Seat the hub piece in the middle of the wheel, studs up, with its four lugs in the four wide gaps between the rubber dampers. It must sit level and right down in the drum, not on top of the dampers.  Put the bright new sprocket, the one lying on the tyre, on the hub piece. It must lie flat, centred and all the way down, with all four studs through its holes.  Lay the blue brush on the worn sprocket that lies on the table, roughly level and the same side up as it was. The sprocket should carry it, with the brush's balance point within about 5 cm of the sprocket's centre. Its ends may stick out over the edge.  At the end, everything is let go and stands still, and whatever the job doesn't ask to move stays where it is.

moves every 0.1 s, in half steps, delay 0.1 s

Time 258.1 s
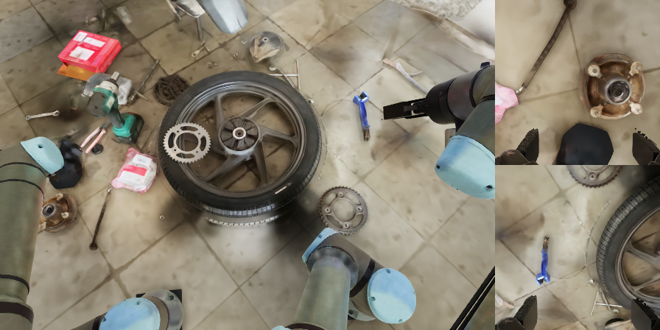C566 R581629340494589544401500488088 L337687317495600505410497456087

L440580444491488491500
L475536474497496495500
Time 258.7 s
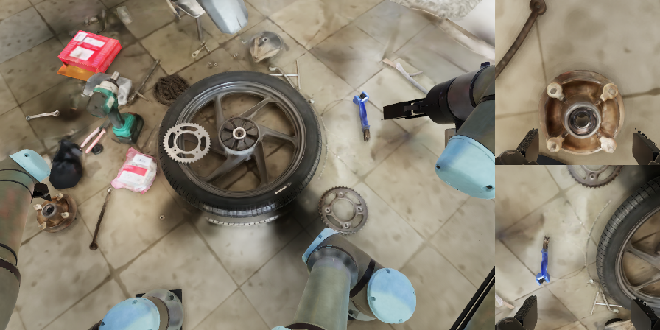C566 R581629340494589544401500488088 L327701308500600500413500451087

L500510500500500500482
L502522499500500500482
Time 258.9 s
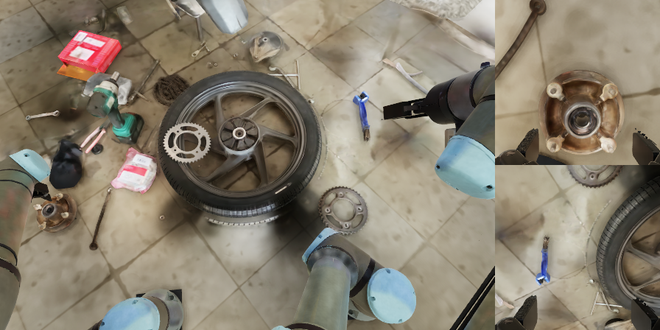C566 R581629340494589544401500488088 L327701308500600500413500451087

L502534499500500500483
L502534499
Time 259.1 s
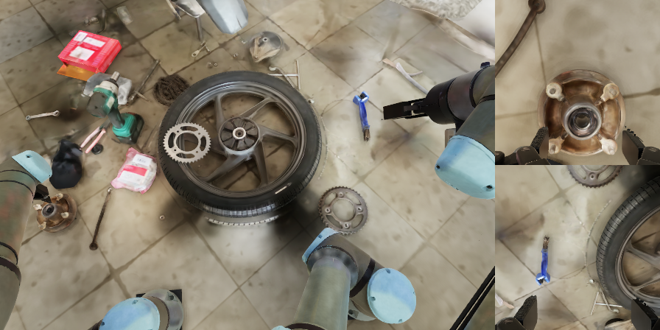C566 R581629340494589544401500488088 L327703308500600500413500451070

L502534499
L502534499
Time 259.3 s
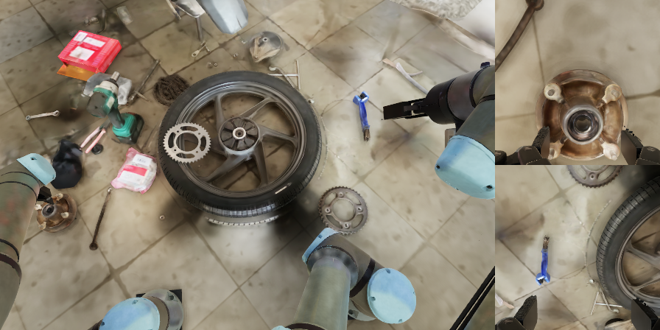C566 R581629340494589544401500488088 L327706308500600500413500451069

L502534499
L502534499
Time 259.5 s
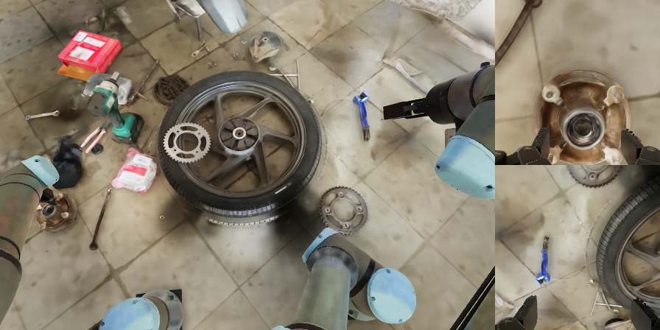C566 R581629340494589544401500488088 L327709308500600500413500451069

L502528499
L502524499
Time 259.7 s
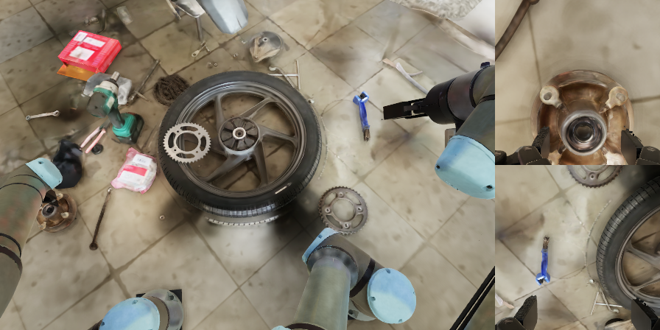C566 R581629340494589544401500488088 L327712308500600500413500451069

L502518499
L502516499
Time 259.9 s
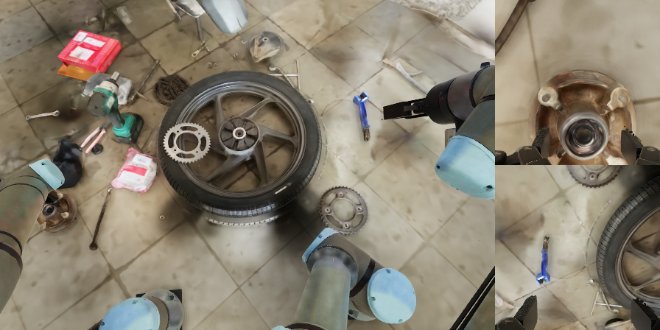C566 R581629340494589544401500488088 L327713307500600500413500451069

L500508500498500501460
L501502502498500501460
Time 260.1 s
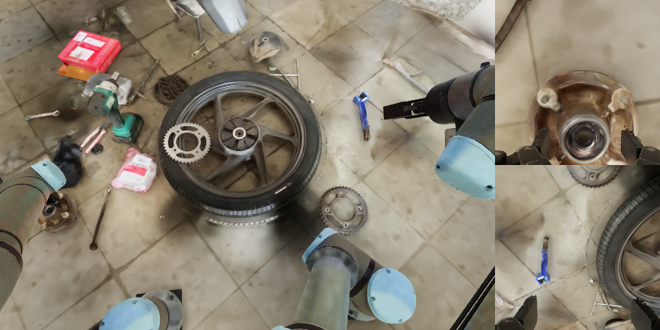C566 R581629340494589544401500488088 L327715307500600500413500451069

L502498499500500500460
L501496502500500500460
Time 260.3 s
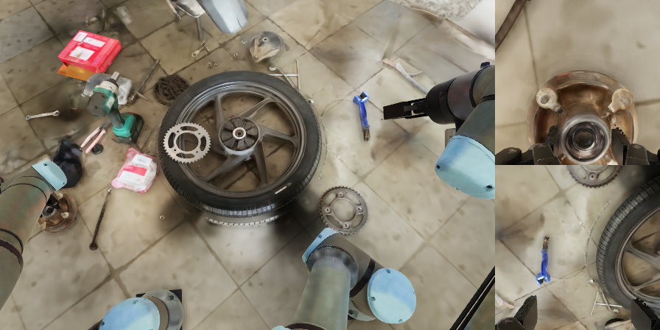C566 R581629340494589544401500488088 L327715307500600500413500451051

L500496500500500500460
L500494500500500500460
